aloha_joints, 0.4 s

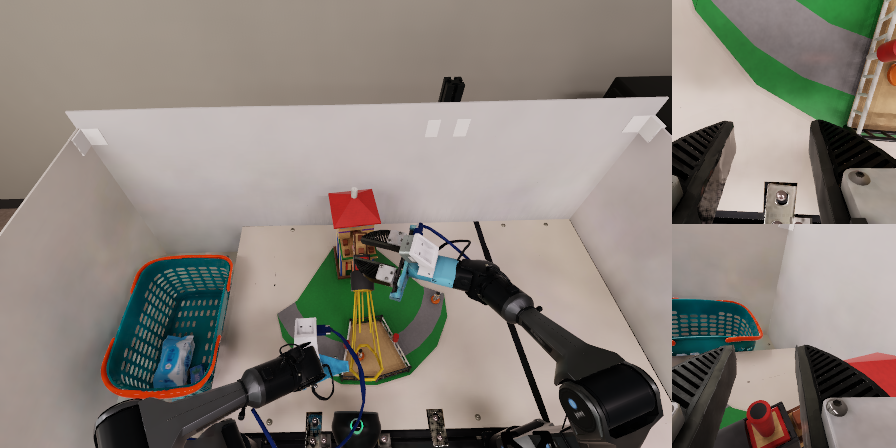R joints 16 86 -56 -77 -51 49, 341 13 285, 39 91 -13, 91 -36 22, 40. L joints -59 73 -40 16 57 -68, 159 136 77, 26 2 -97, 3 -100 -1, 49. Camera -80 70 905, 63 0 -78, -2 -100 -1
[-1.031, 1.266, -0.700, 0.281, 0.994, -1.191, 0.53, 0.273, 1.506, -0.969, -1.352, -0.884, 0.863, 0.43]

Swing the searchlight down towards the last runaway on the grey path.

[-1.036, 1.266, -0.721, 0.278, 1.006, -1.199, 0.54, 0.278, 1.499, -0.971, -1.363, -0.884, 0.872, 0.44]
